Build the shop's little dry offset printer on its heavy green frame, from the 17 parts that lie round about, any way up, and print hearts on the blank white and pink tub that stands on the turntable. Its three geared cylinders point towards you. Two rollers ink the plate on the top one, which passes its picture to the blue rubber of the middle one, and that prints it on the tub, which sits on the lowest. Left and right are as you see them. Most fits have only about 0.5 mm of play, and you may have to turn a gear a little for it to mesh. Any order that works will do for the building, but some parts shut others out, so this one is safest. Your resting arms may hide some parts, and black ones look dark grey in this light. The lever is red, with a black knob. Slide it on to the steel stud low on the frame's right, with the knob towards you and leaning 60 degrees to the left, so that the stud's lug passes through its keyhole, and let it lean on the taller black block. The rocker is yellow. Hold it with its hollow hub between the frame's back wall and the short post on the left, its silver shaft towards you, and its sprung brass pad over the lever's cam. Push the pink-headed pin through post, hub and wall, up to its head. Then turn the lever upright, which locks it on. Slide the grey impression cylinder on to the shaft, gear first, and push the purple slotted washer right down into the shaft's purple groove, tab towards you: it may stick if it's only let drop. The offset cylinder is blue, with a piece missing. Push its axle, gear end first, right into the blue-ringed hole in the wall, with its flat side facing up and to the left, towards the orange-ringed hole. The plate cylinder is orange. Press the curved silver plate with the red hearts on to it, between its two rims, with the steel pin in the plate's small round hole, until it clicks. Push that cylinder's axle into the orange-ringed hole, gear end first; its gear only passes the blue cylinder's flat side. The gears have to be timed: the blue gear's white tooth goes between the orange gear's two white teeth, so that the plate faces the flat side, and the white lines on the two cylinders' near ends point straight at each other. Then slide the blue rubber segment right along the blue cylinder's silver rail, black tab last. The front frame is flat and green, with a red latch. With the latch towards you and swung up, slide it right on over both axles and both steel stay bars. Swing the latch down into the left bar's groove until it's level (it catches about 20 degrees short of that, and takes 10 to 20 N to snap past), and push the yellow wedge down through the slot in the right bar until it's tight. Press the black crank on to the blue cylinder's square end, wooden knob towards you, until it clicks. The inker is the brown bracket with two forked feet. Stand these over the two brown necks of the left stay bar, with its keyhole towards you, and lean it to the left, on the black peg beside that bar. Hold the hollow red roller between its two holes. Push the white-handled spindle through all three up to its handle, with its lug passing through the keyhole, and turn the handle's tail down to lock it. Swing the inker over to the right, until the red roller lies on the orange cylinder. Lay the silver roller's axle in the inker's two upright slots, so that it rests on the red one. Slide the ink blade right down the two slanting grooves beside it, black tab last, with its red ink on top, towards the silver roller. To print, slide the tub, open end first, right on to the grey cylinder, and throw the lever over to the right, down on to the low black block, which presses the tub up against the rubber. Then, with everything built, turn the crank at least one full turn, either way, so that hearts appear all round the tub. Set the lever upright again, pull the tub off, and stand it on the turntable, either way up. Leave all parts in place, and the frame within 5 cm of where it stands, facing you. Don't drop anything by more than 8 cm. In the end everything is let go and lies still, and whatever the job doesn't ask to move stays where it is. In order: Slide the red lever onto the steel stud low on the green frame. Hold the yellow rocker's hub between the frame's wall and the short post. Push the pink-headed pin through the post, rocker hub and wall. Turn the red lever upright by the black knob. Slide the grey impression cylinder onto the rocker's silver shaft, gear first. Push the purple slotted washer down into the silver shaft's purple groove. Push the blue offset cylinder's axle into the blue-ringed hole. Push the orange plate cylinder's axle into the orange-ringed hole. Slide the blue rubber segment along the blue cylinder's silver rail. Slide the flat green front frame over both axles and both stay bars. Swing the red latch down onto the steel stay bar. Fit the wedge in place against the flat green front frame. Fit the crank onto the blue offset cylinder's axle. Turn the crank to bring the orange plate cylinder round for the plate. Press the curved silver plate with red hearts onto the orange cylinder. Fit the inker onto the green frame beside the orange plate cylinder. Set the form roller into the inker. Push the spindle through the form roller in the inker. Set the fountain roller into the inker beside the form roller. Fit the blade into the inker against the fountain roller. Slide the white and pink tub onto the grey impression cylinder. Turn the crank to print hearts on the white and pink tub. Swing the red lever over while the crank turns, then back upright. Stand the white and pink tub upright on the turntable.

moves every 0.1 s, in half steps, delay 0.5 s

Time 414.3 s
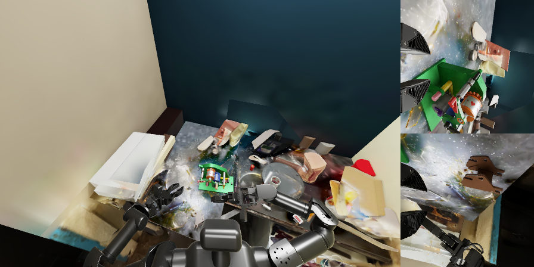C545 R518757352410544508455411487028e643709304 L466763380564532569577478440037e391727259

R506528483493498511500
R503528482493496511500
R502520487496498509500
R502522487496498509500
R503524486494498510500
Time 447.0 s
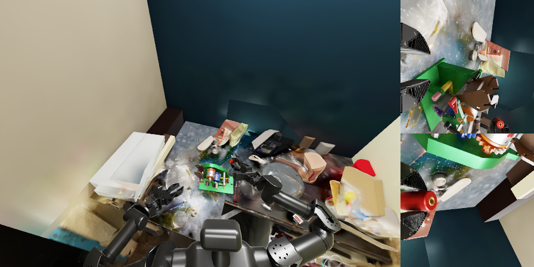C545 R556739417456537582518415549030e643710304 L466763380564532569577478440037e391727259

R472488491502484485490
R481492495501488490490
R480492493500488488490
R479492492500486484490
R471490490500484484490
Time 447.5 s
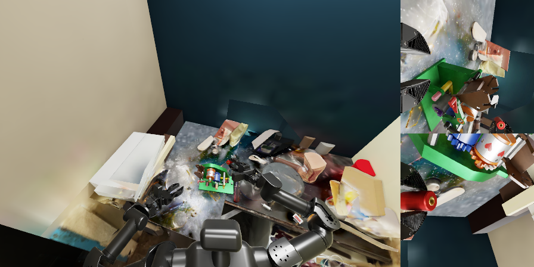C545 R550737414451544575501414550030e642709306 L466763380564532569577478440037e391727259

R481492495501488490490
R481494495501488490490
R479498492501486486490
R472494489501482483490
R483494494500488488490
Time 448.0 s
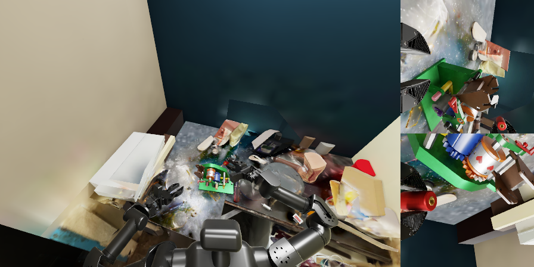C545 R544736412448551569483415550030e640707309 L466763380564532569577478440037e391727259

R484494496501490490490
R477498493501486486490
R471498490500482484490
R481496495501488490490
R484496496500490488490
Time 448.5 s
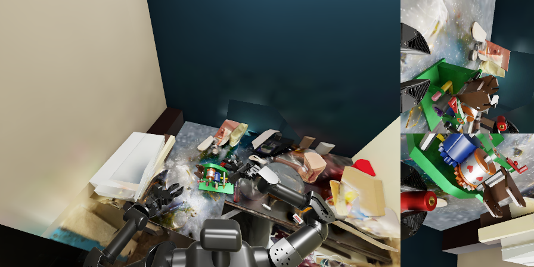C545 R539735410446557562468418547030e638705313 L466763380564532569577478440037e391727259

R479500492500486484490
R472496491501482483490
R484498496501490490490
R484500496501490490490
R479504492500486484490
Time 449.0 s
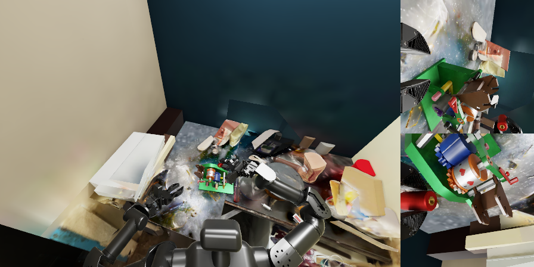C545 R534735408446563556454423544030e635703317 L466763380564532569577478440037e391727259

R471502490500482484490
R481498495501488490490
R484502496500490488490
R479506492498486485490
R471504490500482484490
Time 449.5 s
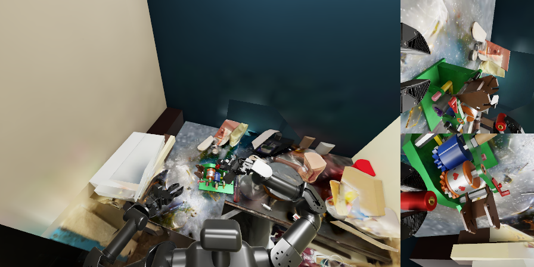C545 R528736405449571548438431537030e630700323 L466763380564532569577478440037e391727259

R482502497501490490490
R484506496501490490490
R483512494500488488490
R478512494500488488490
R483510494500488488490
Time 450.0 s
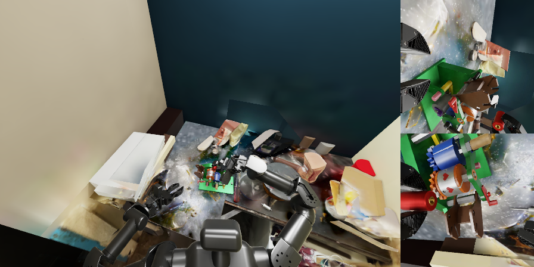C545 R522737402452578541425440528030e624698328 L466763380564532569577478440037e391727259

R486506497499492491490
R488506500501496495490
R488508500501496497490
R487510498500496496490
R488510500
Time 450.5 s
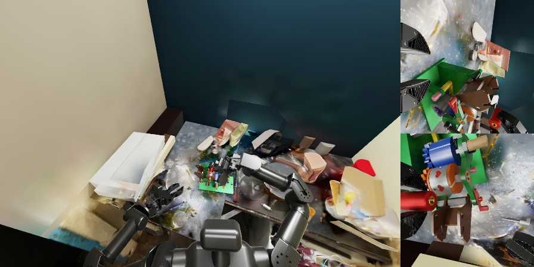C545 R518739401456583536417447520030e618696332 L466763380564532569577478440037e391727259

R488510500
R492508502499498498490
R491508501
R493508500499498498490
R493508500
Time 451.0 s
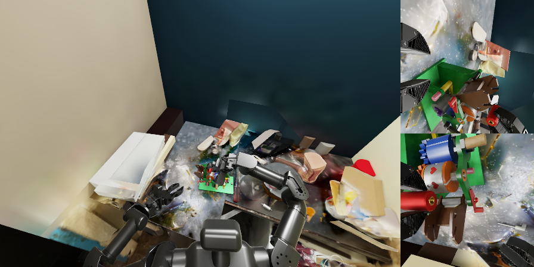C545 R514741400458584535415451517030e614695335 L466763380564532569577478440037e391727259

R493508500501498497490
R493508500
R493508500
R493508500499498498490
R493508500
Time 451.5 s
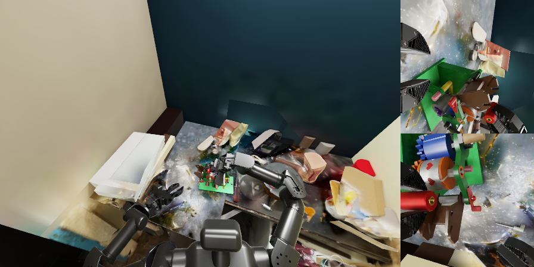C545 R512742401459585534414452516030e612695336 L466763380564532569577478440037e391727259

R495508499501498497490
R495508499
R495508499
R497506499
hold
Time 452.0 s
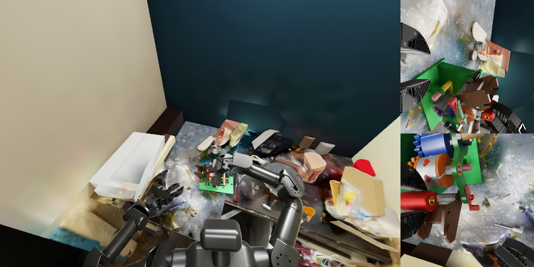C545 R510743401460585533413453515030e610695337 L466763380564532569577478440037e391727259

hold
hold
hold
hold
hold
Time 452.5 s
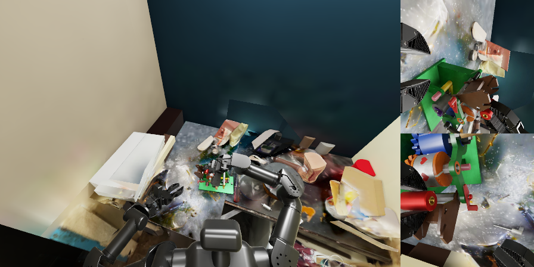C545 R510744400460586533412454514030e609695337 L466763380564532569577478440037e392728257

L499488482
L496476465
L491458442
L487446428
L491464454
L496488486
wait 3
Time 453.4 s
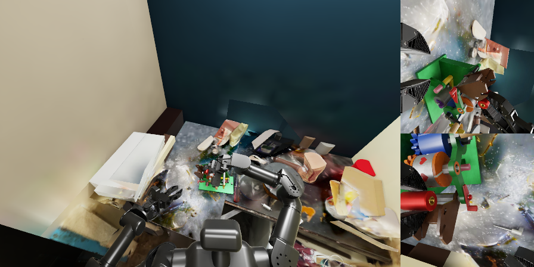C545 R510745400460586533412454514030e609695337 L464756370565533569576477440037e394730249

L495508503501496502500e501500497
L481528516502488503500e501500495
L465554523504478507500e504500491
L451580523506472510500e507498484
L447596508505468513500e508498479
L449604489505466513500e509496476
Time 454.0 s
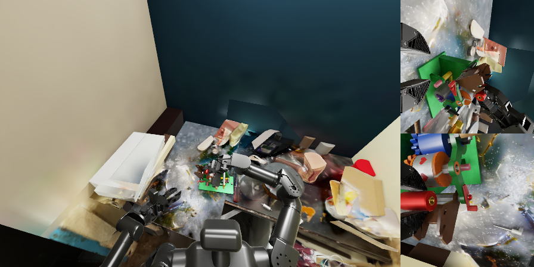C545 R510745400460586533412454514030e609695337 L463755368563533570577479440037e396731243

L462600467506470510500e510494473
L475592447505474509500e510492473
L489574434506480506500e508490474
L500556430505484504500e507490477
L504542440501488502500e508492481
